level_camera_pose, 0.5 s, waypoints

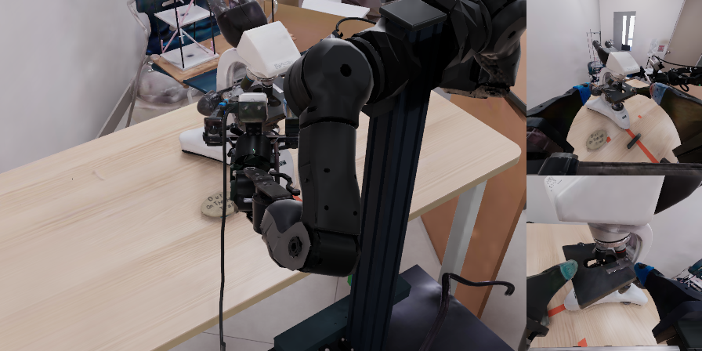R 56 734 1155, -99 15 2, -1 -24 97, 93. L -12 646 946, 2 -13 99, 100 -2 -2, 93. Camera 953, 0 65 76, 100 0 0
R514683539401515502499476597093 L497661486502487599600498498093

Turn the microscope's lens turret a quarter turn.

R511684539401516503499476597093 L495668488507498600600500493093
